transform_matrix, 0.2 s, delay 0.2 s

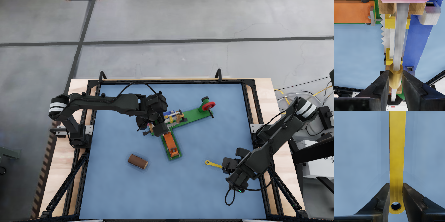R -167 -304 58, 1 0 -100, 94 -33 1, 13. L 65 36 170, 19 -47 -87, 94 34 2, 13. Camera -301 10 1031, 42 1 -91, 0 -100 -1
right matrix: 0.330 0.944 0.008 -0.167 0.944 -0.330 0.004 -0.304 0.006 0.006 -1.000 0.058; gripper: 0.013
left matrix: -0.289 0.939 0.185 0.065 0.816 0.343 -0.466 0.036 -0.501 0.017 -0.865 0.170; gripper: 0.013

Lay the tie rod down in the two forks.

right matrix: 0.328 0.945 0.008 -0.167 0.945 -0.328 0.004 -0.304 0.006 0.006 -1.000 0.058; gripper: 0.000
left matrix: -0.288 0.939 0.188 0.065 0.815 0.343 -0.466 0.036 -0.502 0.019 -0.864 0.164; gripper: 0.000
